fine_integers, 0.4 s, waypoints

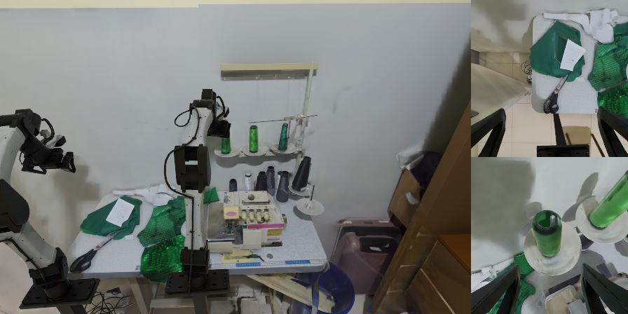R 470 -320 416, 63 -29 -72, -42 -91 0, 64. L 273 265 396, 44 -1 -90, -1 -100 1, 98. Camera -509 -311 886, 86 -6 -51, -8 -100 -1
47029,-31961,41646,27105,-5985,10857,6384,27337,26467,39589,30521,-59,7078,9820

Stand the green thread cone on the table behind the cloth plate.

52851,-33994,38812,27060,-5915,10903,6356,27336,26467,39590,30521,-59,7077,9820
